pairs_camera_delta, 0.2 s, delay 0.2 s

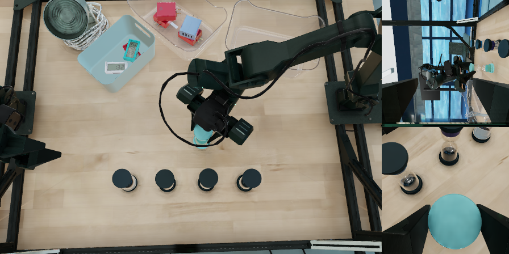R 28 14 817, -39 67 63, -78 -60 16, 46. L -286 48 674, 100 7 -1, -1 28 96, 80. Camera 909, 1 -27 -96

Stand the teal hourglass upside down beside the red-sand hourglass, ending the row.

R: position x=-67 y=+9 z=-16 rotation rx=+11.9 ry=-15.7 rz=+0.2 grip=-46 | L: position x=+0 y=+0 z=+0
